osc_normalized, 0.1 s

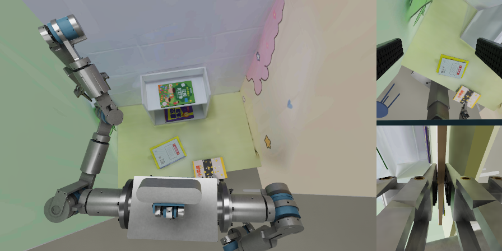R 137 -203 48, 80 57 -19, -22 -3 -98, 8. L 462 389 557, 0 2 -100, 66 -75 -2, 91. Camera 55 -48 1349, 32 2 -95, 4 -100 -1

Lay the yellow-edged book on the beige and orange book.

[-0.011, 0.001, 0.008, -0.003, 0.003, 0.002, 1.00, 0.000, 0.000, 0.000, 0.000, 0.000, 0.000, -0.95]
